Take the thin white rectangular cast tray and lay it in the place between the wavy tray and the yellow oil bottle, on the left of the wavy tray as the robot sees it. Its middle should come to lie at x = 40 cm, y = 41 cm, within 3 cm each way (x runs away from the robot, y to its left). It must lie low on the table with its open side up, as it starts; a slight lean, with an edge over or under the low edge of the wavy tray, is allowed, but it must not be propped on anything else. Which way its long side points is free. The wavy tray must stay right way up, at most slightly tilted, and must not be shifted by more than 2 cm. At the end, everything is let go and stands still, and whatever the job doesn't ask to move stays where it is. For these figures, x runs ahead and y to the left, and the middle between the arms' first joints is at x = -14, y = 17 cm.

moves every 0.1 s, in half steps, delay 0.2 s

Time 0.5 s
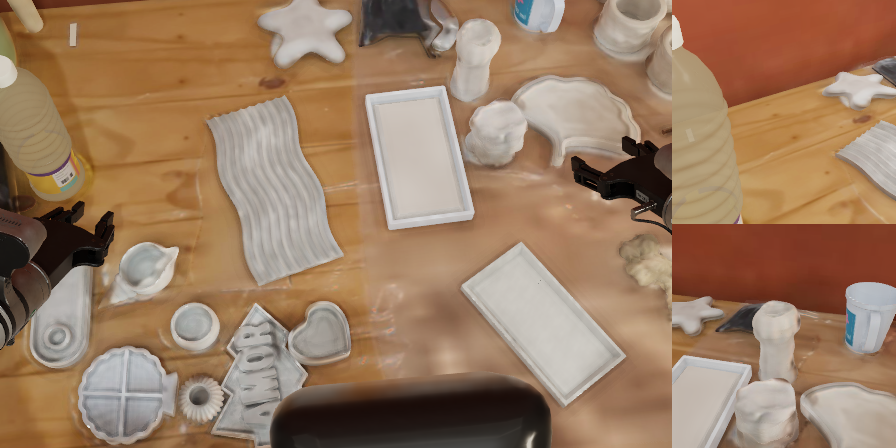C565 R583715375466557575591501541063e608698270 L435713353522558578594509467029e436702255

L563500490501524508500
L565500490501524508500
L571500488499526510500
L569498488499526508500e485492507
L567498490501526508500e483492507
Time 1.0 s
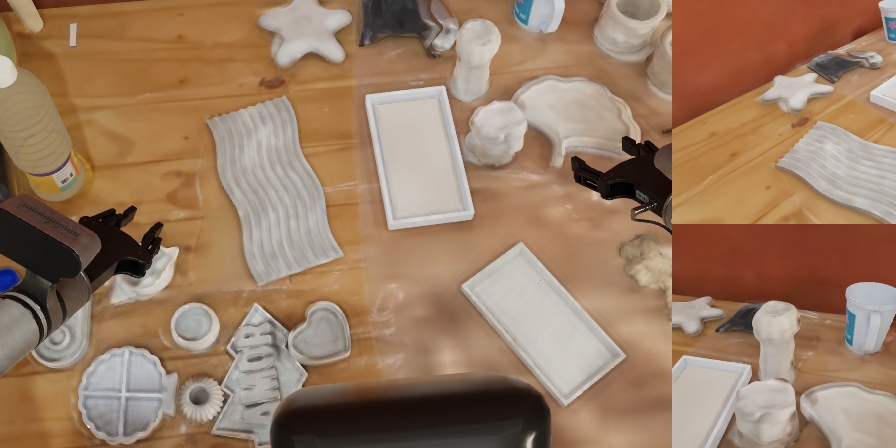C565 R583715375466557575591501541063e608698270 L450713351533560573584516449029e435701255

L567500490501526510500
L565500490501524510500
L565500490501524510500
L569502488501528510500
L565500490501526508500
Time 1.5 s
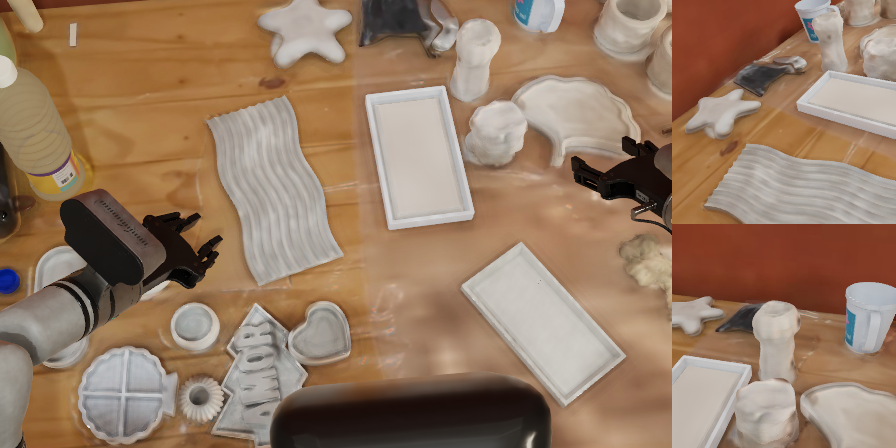C565 R583715375466557575591501541063e608698270 L468713348544563565570522432029e433700258

L565502490501524508500
L571504488501526510500e493488532
L567502488501526508500e491488531
L563500490501526508500
L567502488501526510500
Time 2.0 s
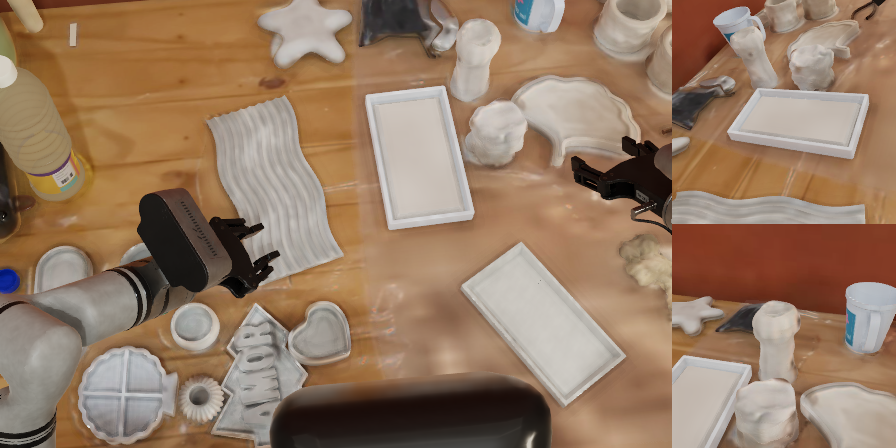C565 R583715375466557575591501541063e608698270 L485714345552566554550527418029e433698266

L565502488501524510500
L565504488501524508500
L569506488501528508500
L565506488501526508500
L566506486501524508500
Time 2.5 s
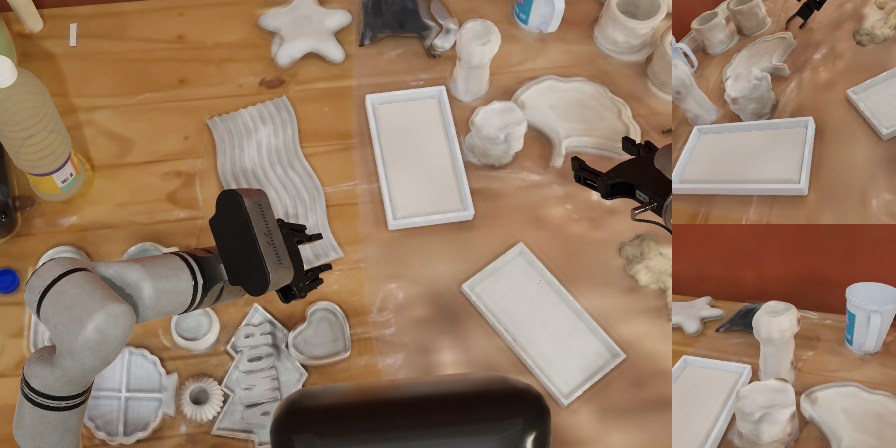C565 R583715375466557575591501541063e608698270 L501715342558570542529531409029e435695276

L572508484501526510500e514476549
L566508486501526510500e512472549
L563508490501526508500
L568510486501526510500
L568508484501526508500
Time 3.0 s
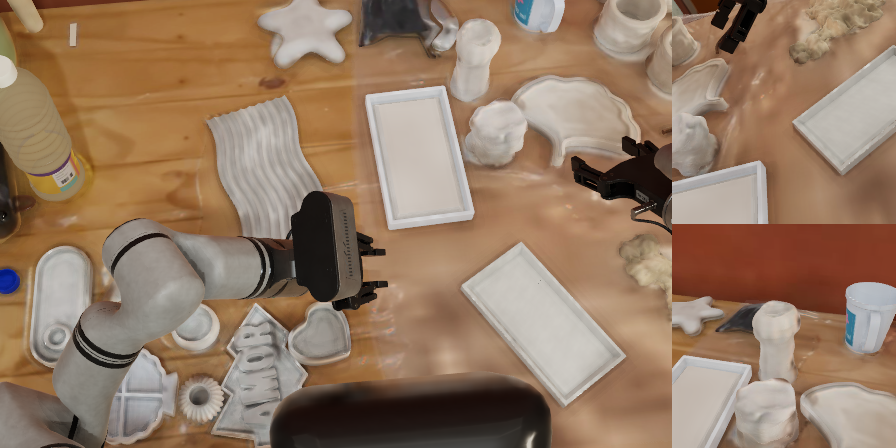C565 R583715375466557575591501541063e608698270 L516717338560574531508533406029e439691286

L566510484501526508500
L568516482501526508500e530468541
L566514482501526508500e527464539
L560518485501528510500
L564522484501530510500
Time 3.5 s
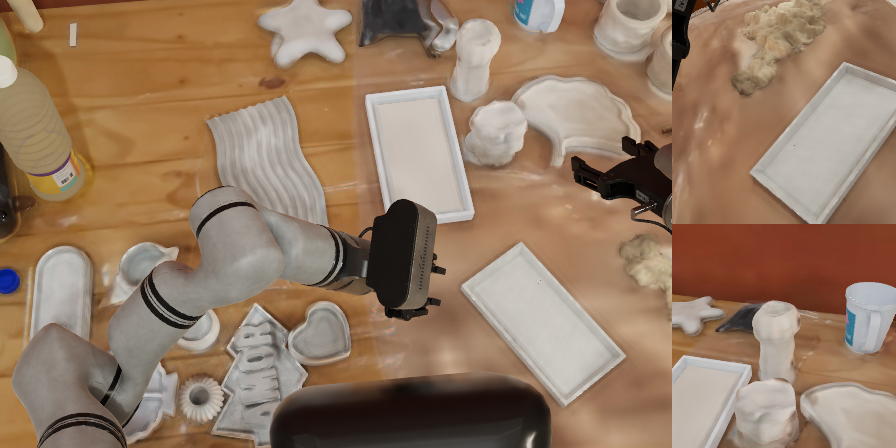C565 R583715375466557575591501541063e608698270 L532721335559579517484533407029e448686296

L550514482501522506500
L544516484501524508500e532464527
L539522486501528510500e535456529
L533514489501522508500
L527514490501520508500
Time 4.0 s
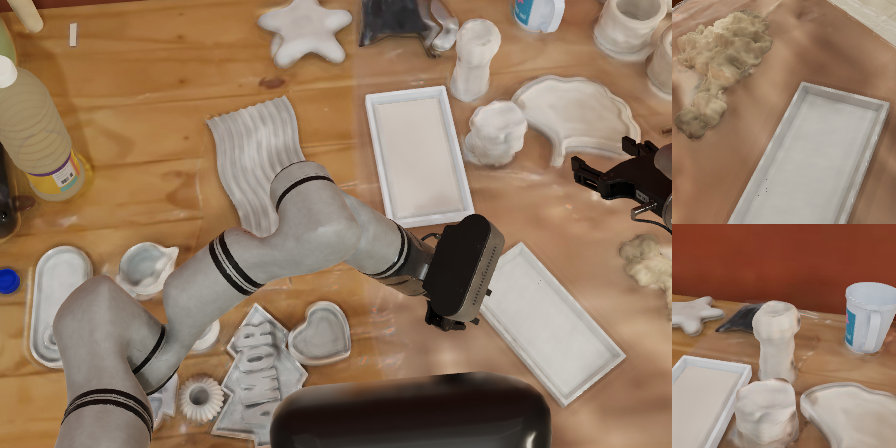C565 R583715375466557575591501541063e608698270 L546727331555584503458531415029e458677304

L525516488499524508500
L521514490499520506500
L517508491500514504500e521470512
L513506493499516506500e523466512
L508506499501518506500
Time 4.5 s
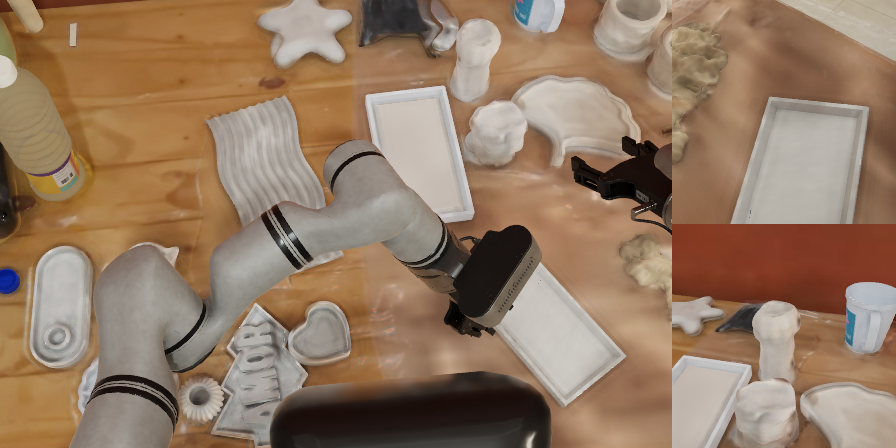C565 R583715375466557575591501541063e608698270 L552731328549587494441528424029e467670307

L511508495501518506500
L511508491499518506500
L509506493499520508500
L509504493501522508500
L509500493501514506500
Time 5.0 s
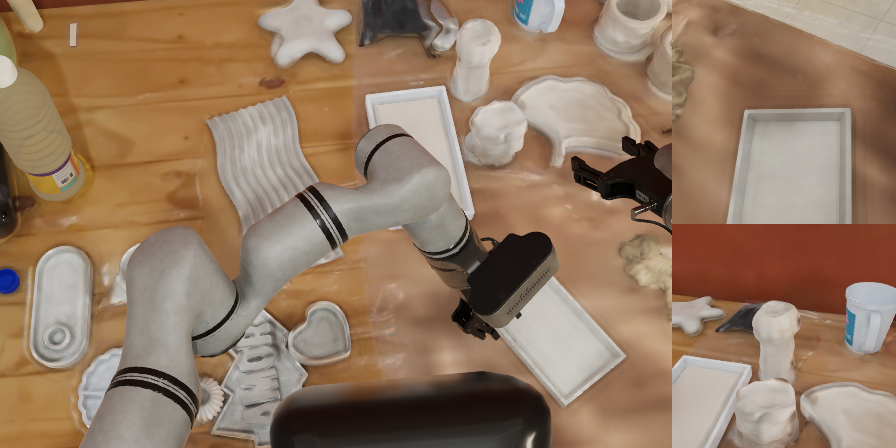C565 R583715375466557575591501541063e608698270 L554733328543589488429525434029e474664309

L505500494e512484501
hold
hold
hold
hold
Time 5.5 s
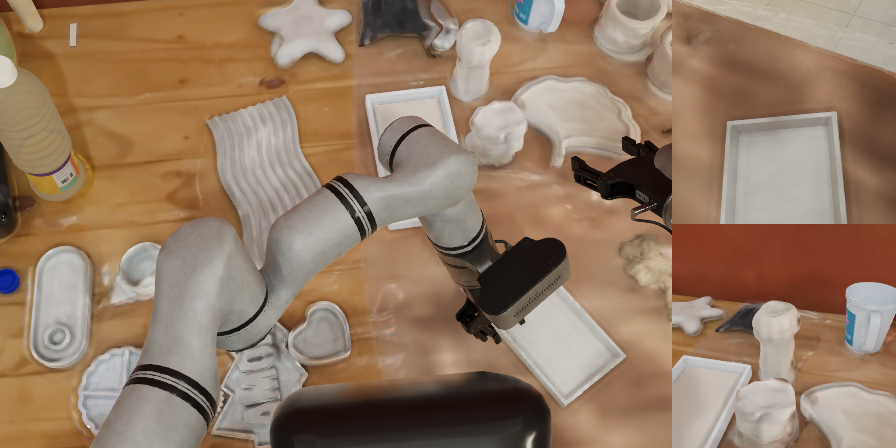C565 R583715375466557575591501541063e608698270 L554734327538591484422522441029e481659308

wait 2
L502502496
L507504493
L507506491
L505508490
L505510490
L505510490
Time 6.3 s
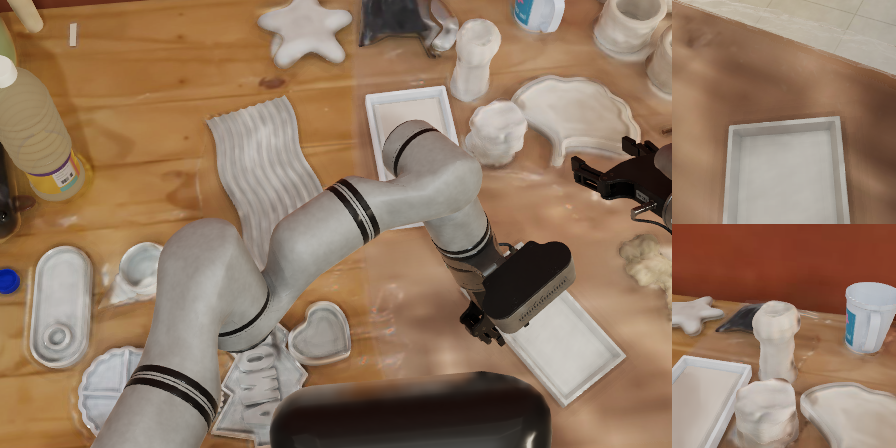C565 R583715375466557575591501541063e608698270 L556734326538591485422523441029e481659308

L505512490
L503514492498500498500e494498503
L503514492e492496503
L500510498
L500512498
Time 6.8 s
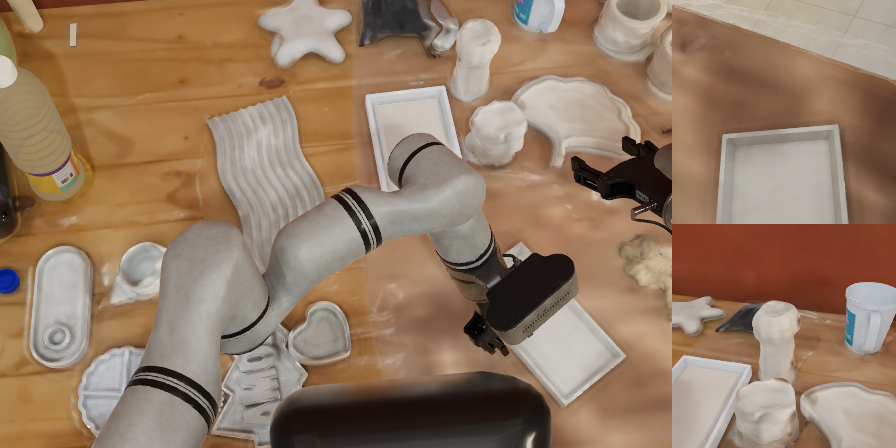C565 R583715375466557575591501541063e608698270 L557736324539591484422523441029e481660308

L500514498
L500514498
L498514498
L498512498
L498512498
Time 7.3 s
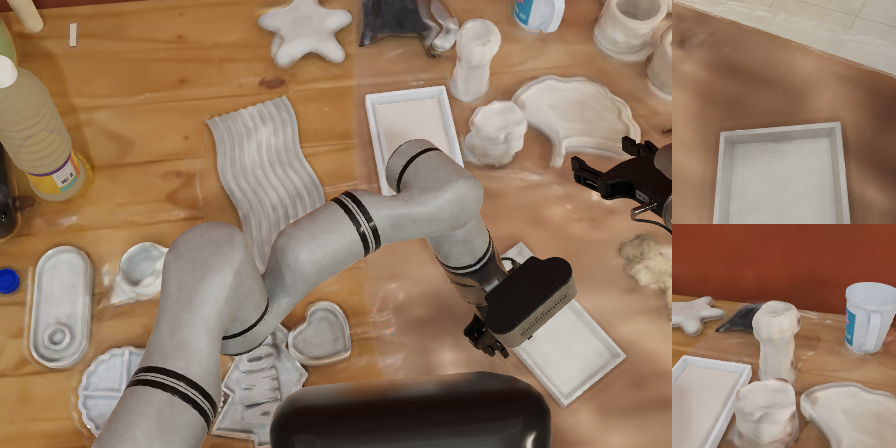C565 R583715375466557575591501541063e608698270 L557739324539591484423523441029e481660308

L498512498
L498512498e500492504
L498510500e500490504
L500508502
L500500500
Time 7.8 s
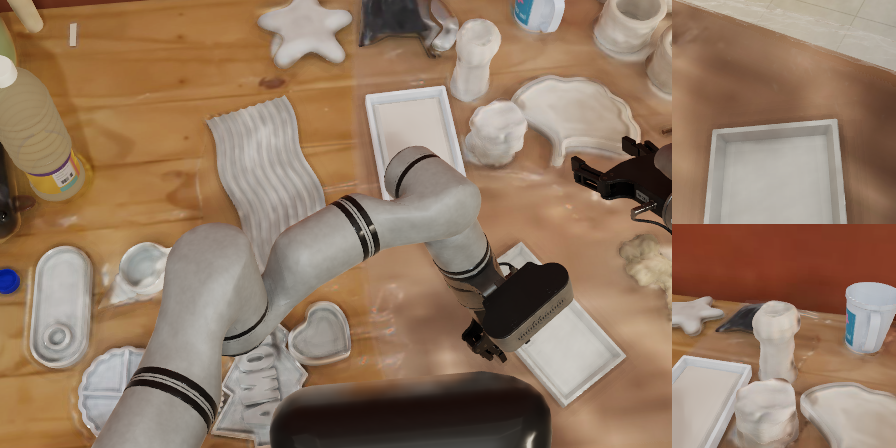C565 R583715375466557575591501541063e608698270 L557741323539591484422523441029e481661308

hold
hold
hold
L500502502500500500472
L500500500500500500472
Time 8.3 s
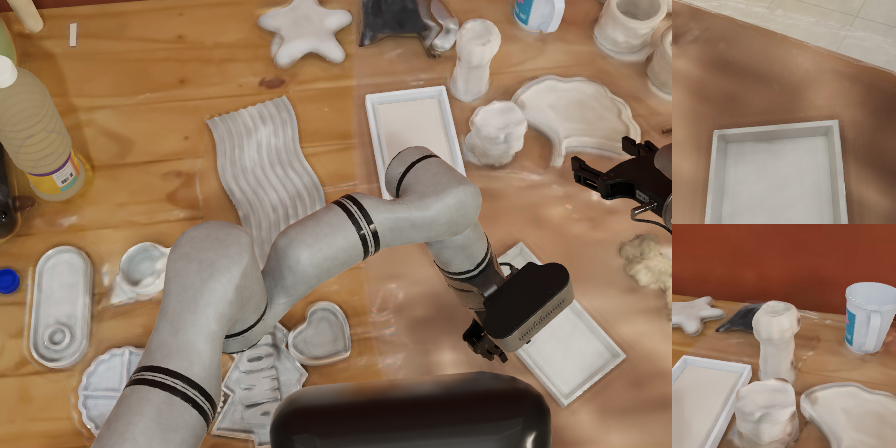C565 R583715375466557575591501541063e608698270 L557741323539591484423523441029e481660308

L500500498498500500483
hold
hold
hold
L502472498
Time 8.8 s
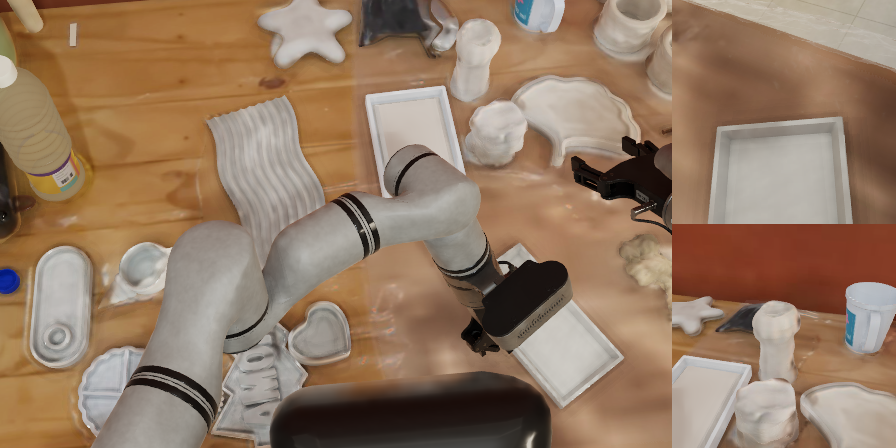C565 R583715375466557575591501541063e608698270 L557741323539591484423523441005e481659308

L502446500
L485422513
L466416521
L474446520
L491482511
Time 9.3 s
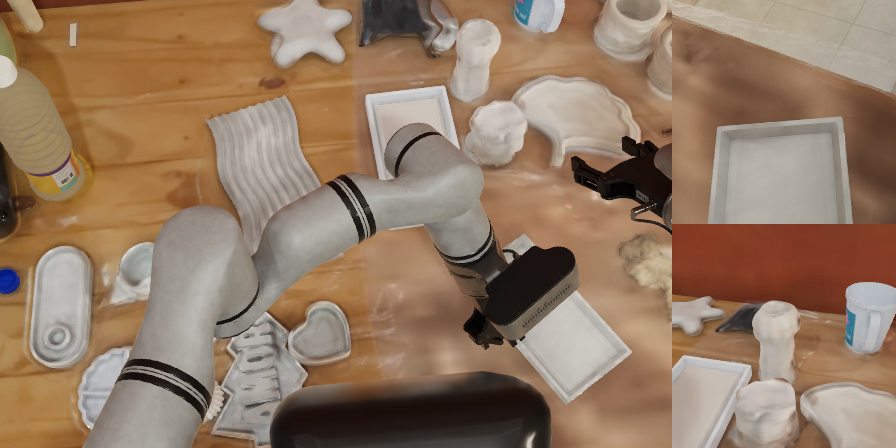C565 R583715375466557575591501541063e608698270 L556732323539590483422522441005e479656310

hold
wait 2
L485492511500486500496
L470486519500472500496
L451486536502464500496
L442488541502462500496
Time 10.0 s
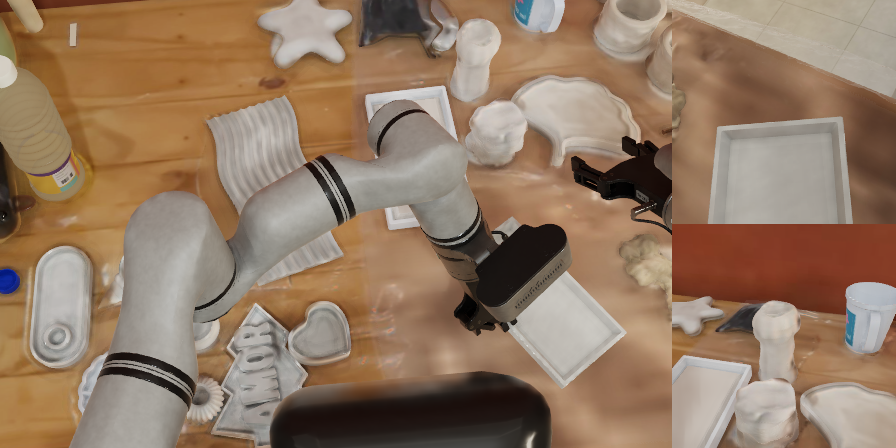C565 R583715375466557575591501541063e608698270 L552724326540590485427522436005e473652312

L438488545502462500496
L434488544502462500496
L457494530502476500496
L457496530502476500496
L447492533500466498496
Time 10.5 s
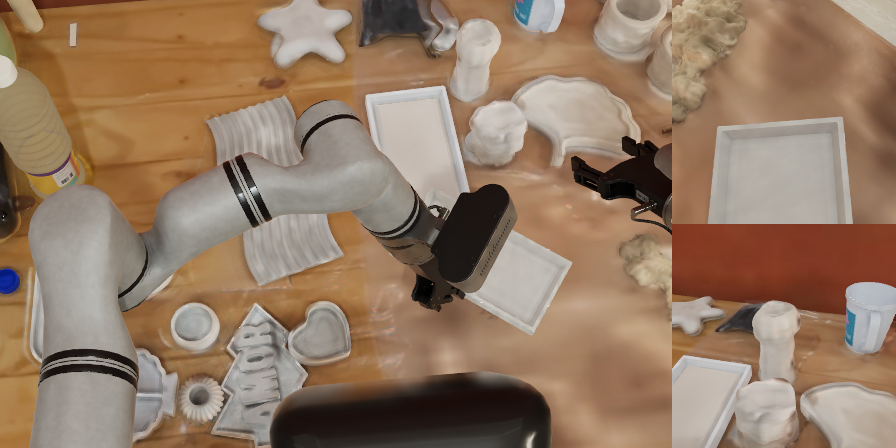C565 R583715375466557575591501541063e608698270 L540721333542591498449522417005e457652313

L455496532500476500496
L455498530500476500496
L447494533500468500496
L455496530502476502496e471508491
L457496530502476500496e473510491
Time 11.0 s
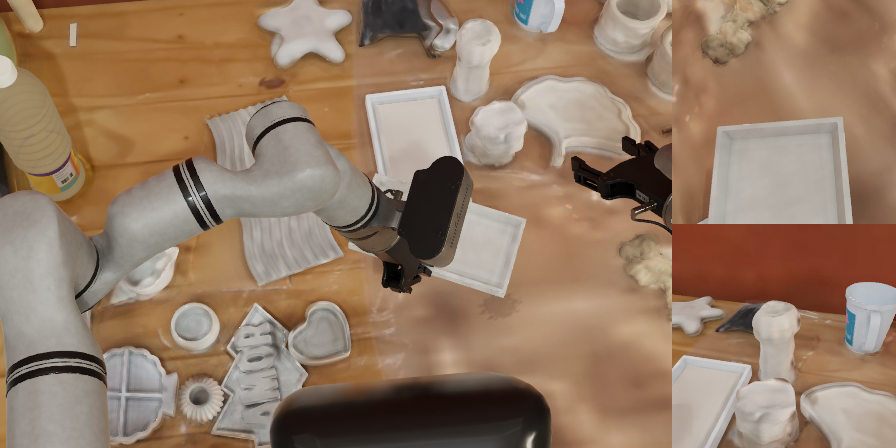C565 R583715375466557575591501541063e608698270 L530720340542590507469522407005e447651312

L449496532500468500496
L455498530502476500496
L457496528502476500496
L447496533500466500496
L455498530502476500496
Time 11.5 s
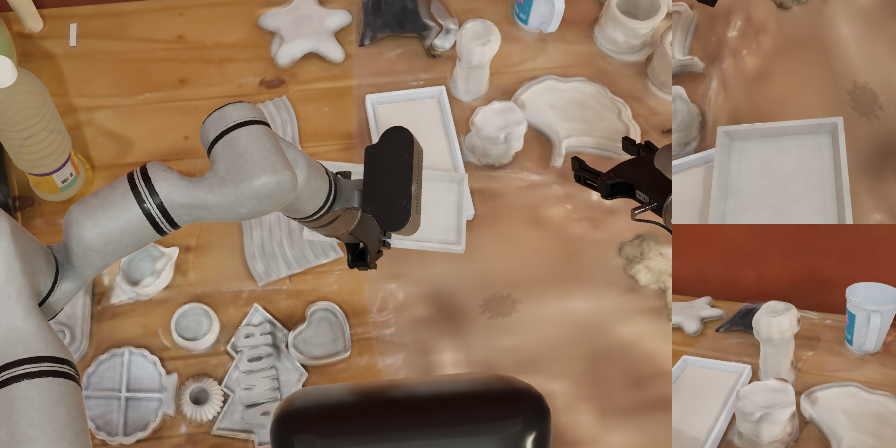C565 R583715375466557575591501541063e608698270 L517718348538591519494522403005e438652309

L455498528500478500496
L447498533500468500496
L455498530502476502496
L455500526500476502496
L445500533500466500496
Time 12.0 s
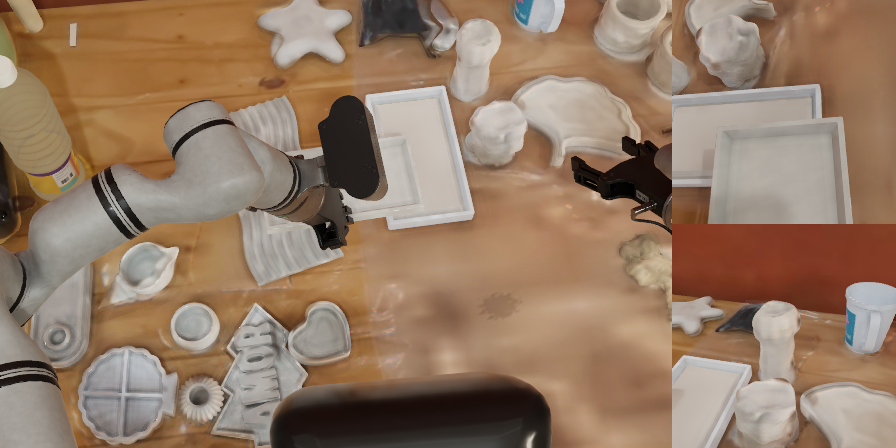C565 R583715375466557575591501541063e608698270 L505718355532591527519522404005e433651307

L453502528502476500496
L455502526500478500496
L445500533500468500496
L453500530502474502496e494508495
L455502526500476502496e496512496
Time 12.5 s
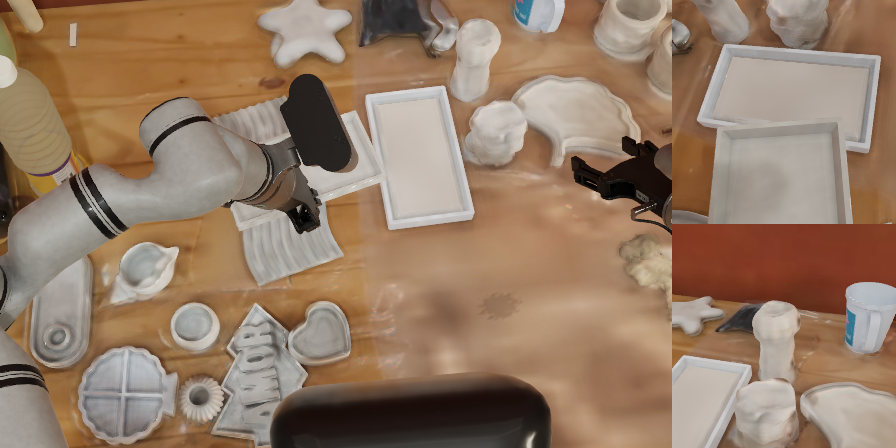C565 R583715375466557575591501541063e608698270 L495718362526591534540522411005e430650305

L447506531498468500496
L455504526500476500496
L456504524502476500496
L445506533500466500496
L453506528500476502496
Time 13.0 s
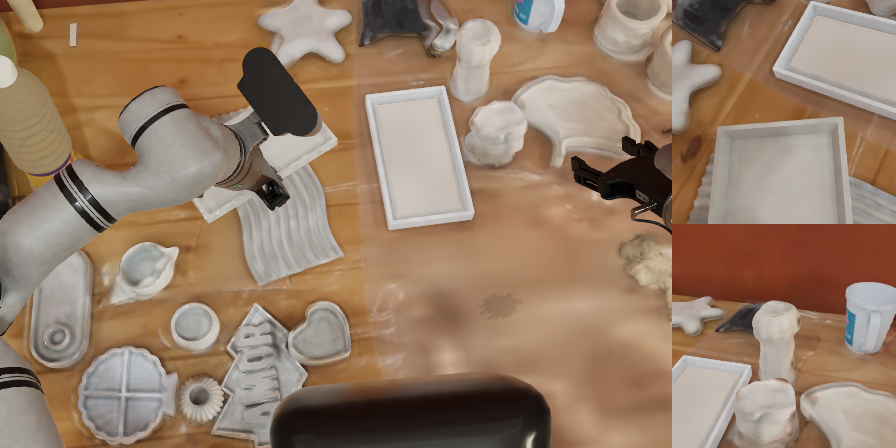C565 R583715375466557575591501541063e608698270 L484718368517591538560522423005e429651305

L456508524500476502496
L447510531500468500496
L457508526502478502496
L462510525502478502496
L451516532500468500496
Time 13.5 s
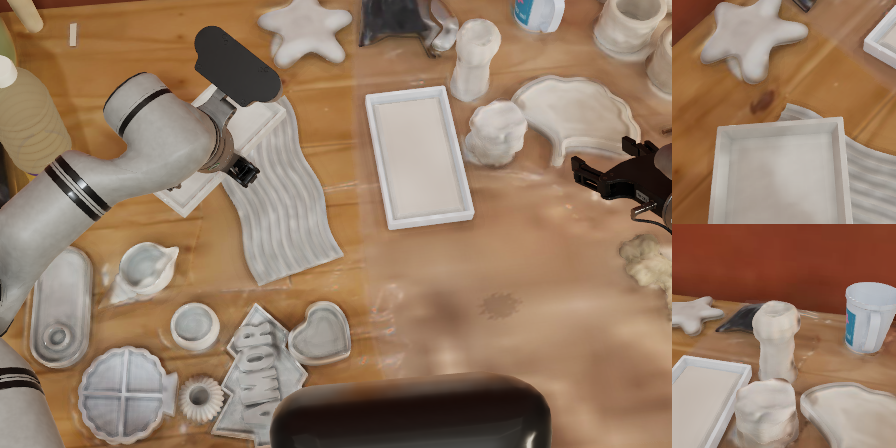C565 R583715375466557575591501541063e608698270 L471720375506591541578521441005e429652305

L458512524500476502496
L466518521500476502496
L455528528500468500496
L462522521500478502496
L474526516500478502496
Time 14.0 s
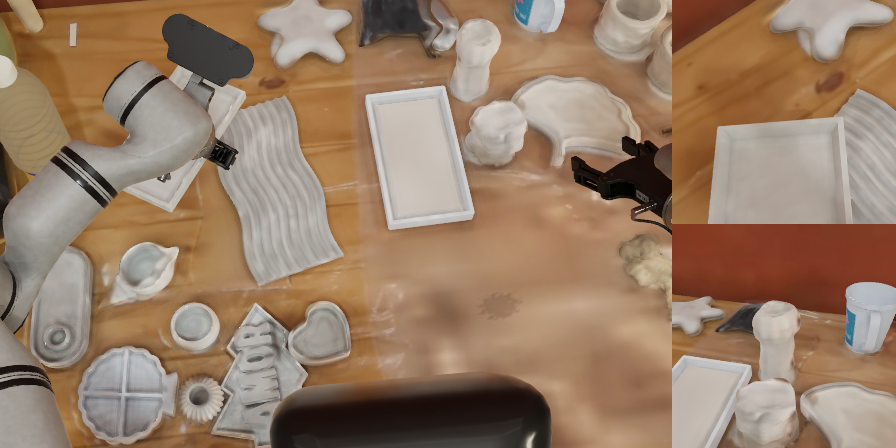C565 R583715375466557575591501541063e608698270 L463723381498591541588521458005e431652306

L476536518500470500496
L479530512500478502496
L489526509502480502496
L491528509502474500496
L489530505500476502496
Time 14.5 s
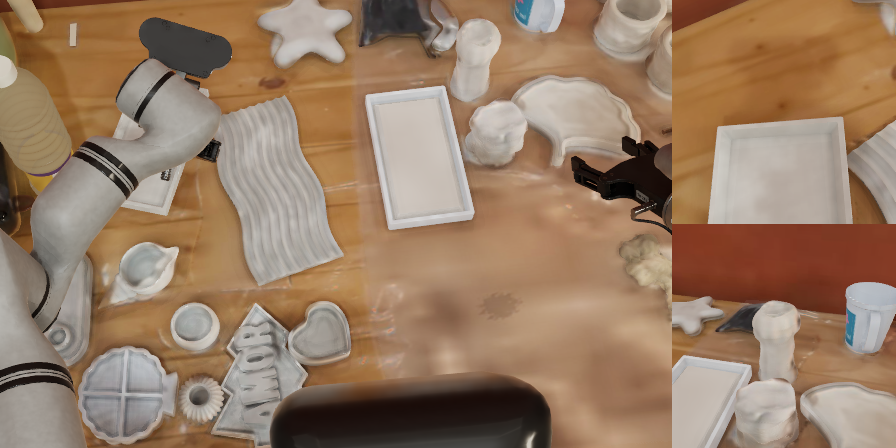C565 R583715375466557575591501541063e608698270 L454731385487591539596522482005e437656308

L496522504500482502496
L498520502500486502496
L498516502500488502496
L498512504500490502496
L500512504
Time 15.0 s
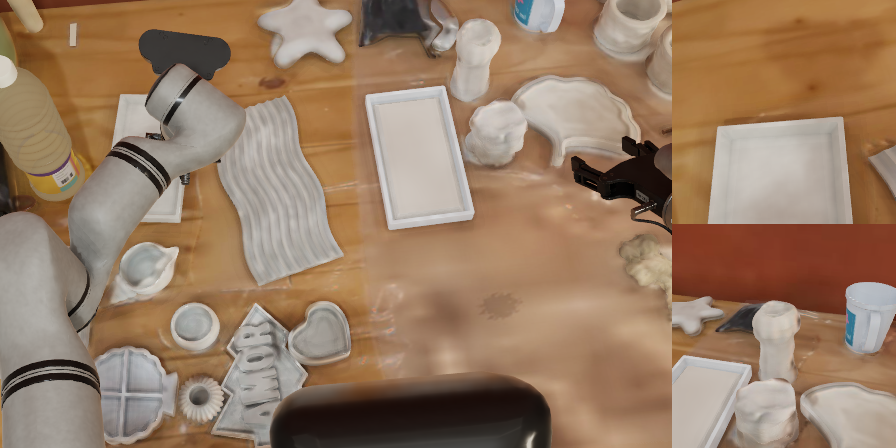C565 R583715375466557575591501541063e608698270 L453738386480591536598522500005e444658310

L498512502
L498512500
L494510499
L494510499
L494506499
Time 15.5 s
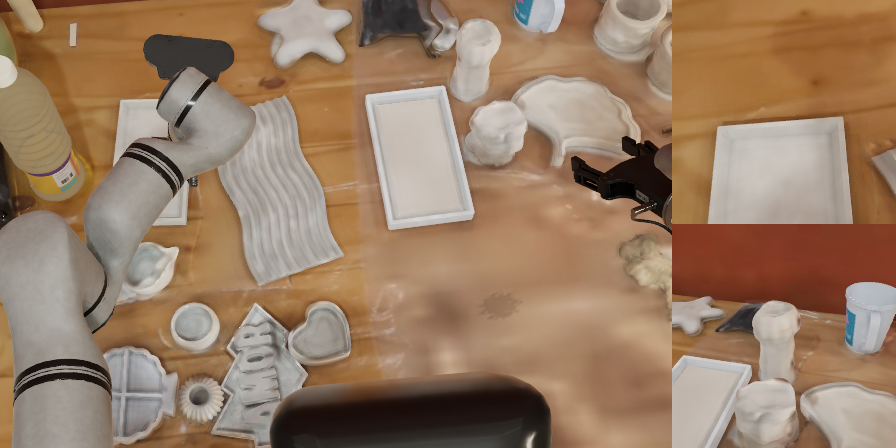C565 R583715375466557575591501541063e608698270 L453740387478591535598522503005e447659310

L494504499
L494502499
L496502500
L496502498
L496502498
L496502498
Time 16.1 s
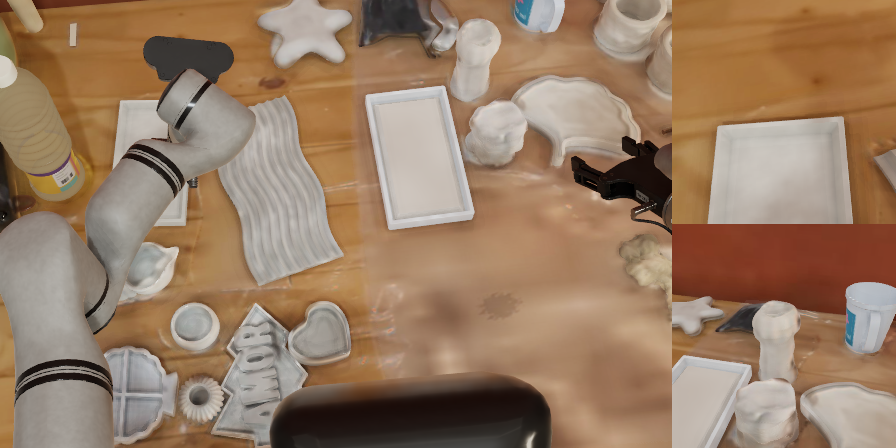C565 R583715375466557575591501541063e608698270 L453741387478591535597522503005e447659310

L496502500
hold
hold
hold
L502500500500500498517
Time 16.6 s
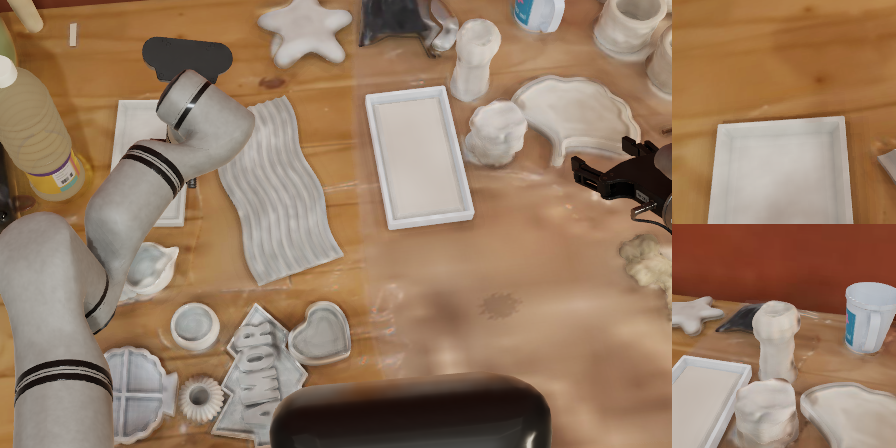C565 R583715375466557575591501541063e608698270 L452741387478591535597523504005e447659310

L502500500500500498517
L500500500500500500514
hold
hold
hold
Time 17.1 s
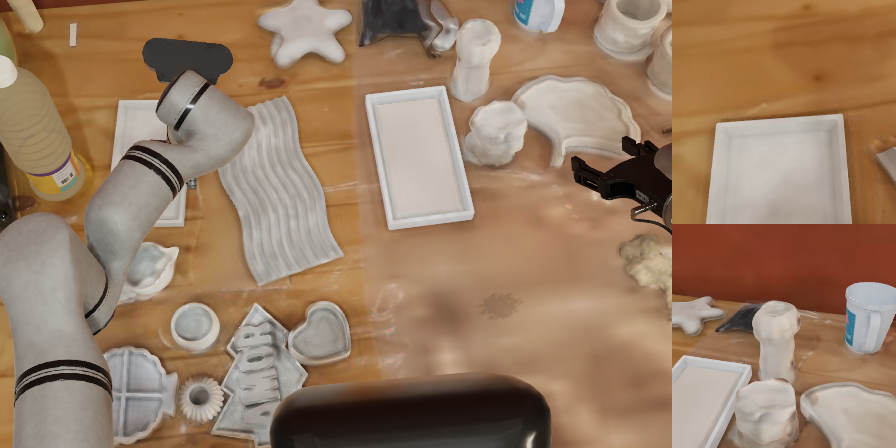C565 R583715375466557575591501541063e608698270 L453741386478591535597522503020e447659310

hold
L500478500
L500460500
L501428492
L504410480
L501404468
L502410458
